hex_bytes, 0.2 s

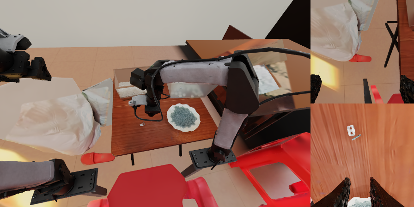R 14 485 341, -3 100 2, -5 -2 100, 26. L -384 271 311, -6 90 43, 99 -1 16, 94. Camera 577, 5 77 64, 100 -7 0

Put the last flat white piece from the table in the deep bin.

8DA7E28697E981664DB7D800800800800800800000
